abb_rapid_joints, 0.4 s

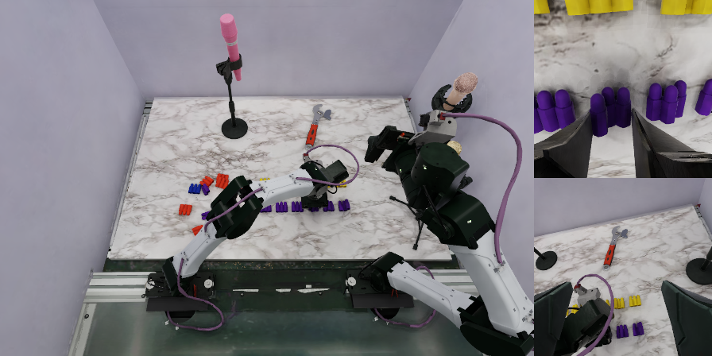R joints 33 45 73 -38 35 17, 242 -251 403, 99 -4 -15, -7 -98 -18, 87. L joints -60 135 112 -52 -13 -60, 259 -125 22, 34 -11 -94, 1 -99 11, 34. Camera -174 46 947, 51 -1 -86, -1 -100 0
T_ROB_R: MoveAbsJ [33.4,45.4,72.6,-38.3,35.1,17.4], vmax, fine, tool0;
T_ROB_R: g_MoveTo 86.9;
T_ROB_L: MoveAbsJ [-60.4,134.7,111.8,-51.5,-13.1,-60.0], vmax, fine, tool0;
T_ROB_L: g_MoveTo 33.6;

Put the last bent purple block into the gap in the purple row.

T_ROB_R: g_MoveTo 87.0;
T_ROB_L: MoveAbsJ [-60.4,134.7,112.1,-51.5,-13.0,-60.0], vmax, fine, tool0;
T_ROB_L: g_MoveTo 21.7;
